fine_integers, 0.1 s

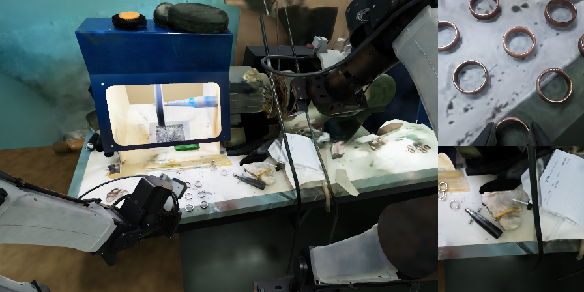R 277 -288 323, 48 2 -88, 1 -100 -1, 98. L 241 33 16, 55 -38 -74, -57 -82 0, 22. Camera -84 -3 569, 72 -17 -68, -16 -98 8
27670,-28811,32273,-30308,-153,-7725,9820,24148,3307,1572,26205,-8172,10136,2161

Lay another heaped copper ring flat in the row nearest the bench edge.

27671,-28810,32276,-30303,-155,-7749,9820,24868,2855,1776,26231,-7972,10417,1116
